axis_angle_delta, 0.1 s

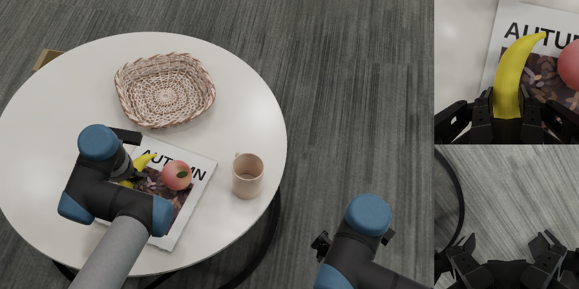R 330 -244 95, 2 0 -100, -64 -76 -1, 85. L 547 259 54, 27 -3 -96, -12 -99 0, 36. Camera -123 -20 1208, 57 5 -82, 8 -100 0

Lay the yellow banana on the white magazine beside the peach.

left position: 0.1 0.0 -1.7; rotation: 0.21 0.84 -0.51 0.2; gripper: 3.7
